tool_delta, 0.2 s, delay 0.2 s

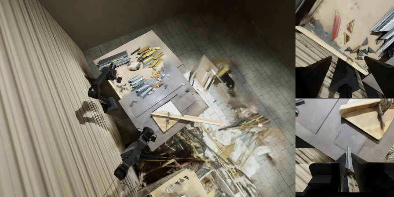R -3 1176 -44, 13 94 32, 93 -1 -36, 10. L -364 1210 500, 0 100 2, 96 1 -28, 86. Camera 1340, 0 97 24, 100 0 0

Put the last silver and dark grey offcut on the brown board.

R426596474481500552496 L500500500500500500500
